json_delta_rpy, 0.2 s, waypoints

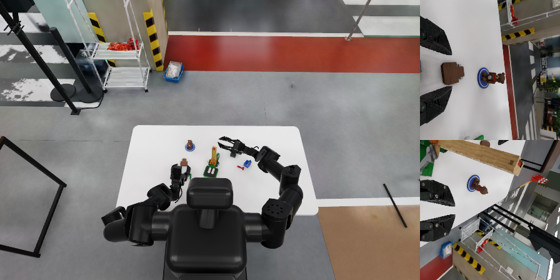R 615 -64 123, 52 79 -32, 81 -35 47, 17. L 487 173 29, 89 -6 -45, -10 -99 -6, 59. Camera -189 -4 1384, 54 0 -84, 1 -100 1

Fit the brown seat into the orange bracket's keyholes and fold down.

{"right": {"rotation": {"roll": -0.1, "pitch": 0.0, "yaw": 0.1}}, "left": {"position": {"x": 1.0, "y": -3.5, "z": -0.3}, "rotation": {"roll": -2.5, "pitch": 2.1, "yaw": 3.6}, "grip": 0.64}}
